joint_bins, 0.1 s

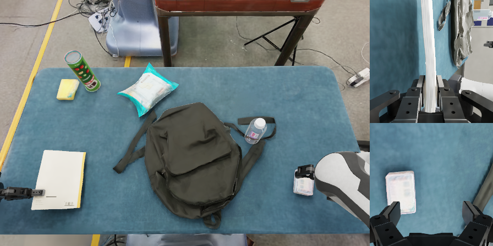R joints -16 -19 -15 -164 9 145 114, 314 -402 151, 8 16 -98, 29 94 17, 75. L joints 29 43 32 -111 -45 77 40, 302 494 80, 4 -92 -39, 2 -39 92, 13. Camera 207 -12 867, 40 0 -92, -3 -100 -1

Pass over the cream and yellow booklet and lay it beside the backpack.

125 131 129 129 122 130 131 225 128 129 128 129 128 127 128 0
